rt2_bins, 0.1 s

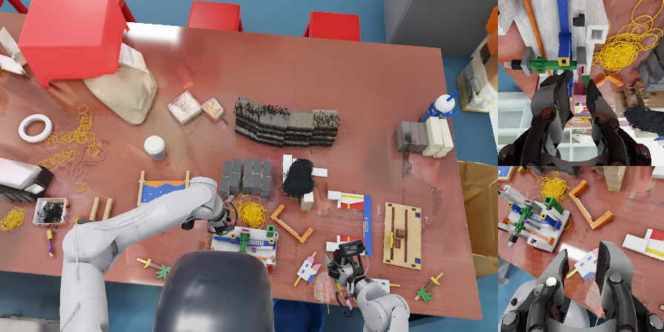R 355 -297 192, 69 47 -55, 37 -88 -30, 31. L 450 38 145, 2 -25 -97, 100 -1 2, 13. Camera 58 -50 1396, 44 2 -90, 8 -100 1

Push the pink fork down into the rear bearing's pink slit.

0 128 128 128 128 128 128 184 128 121 126 126 130 126 255
